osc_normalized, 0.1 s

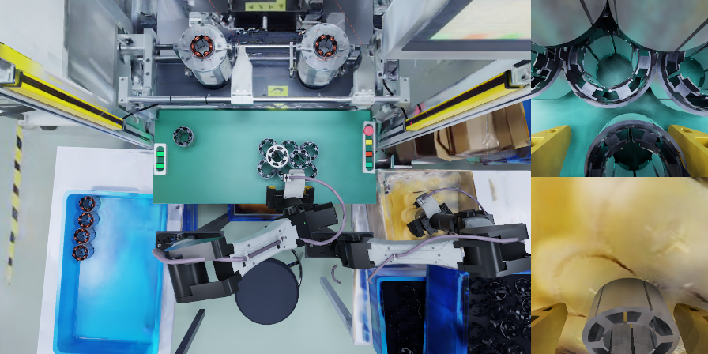R 63 -591 29, 0 3 -100, 49 -87 -2, 91. L 171 -72 228, 52 5 -86, 1 -100 -6, 81. Camera 169 -4 1078, 5 0 -100, 0 -100 0

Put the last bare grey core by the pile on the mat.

[0.002, -0.003, -0.002, 0.000, 0.000, 0.000, -0.73, -0.001, -0.005, 0.059, -0.020, -0.004, -0.004, -0.74]
